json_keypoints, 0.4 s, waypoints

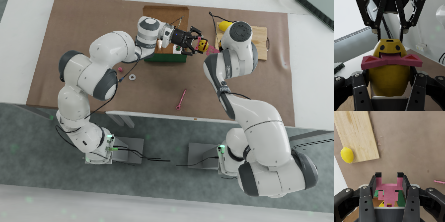R 413 -246 288, 34 -10 -94, -90 26 -35, 49. L 451 -151 275, -31 -95 0, -89 29 -34, 59. Camera -141 -8 1182, 26 1 -97, 8 -100 1
{"right": {"points": [372.3, -234.4, 400.4, 444.0, -254.9, 300.3, 381.6, -237.0, 275.9]}, "left": {"points": [487.6, -37.1, 275.0, 415.1, -139.7, 261.5, 485.9, -162.7, 288.4]}}

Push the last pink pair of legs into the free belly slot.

{"right": {"points": [373.7, -230.1, 404.9, 429.1, -244.2, 298.4, 403.2, -235.8, 287.8]}, "left": {"points": [487.8, -37.3, 275.0, 433.1, -145.7, 268.3, 468.3, -157.1, 281.8]}}
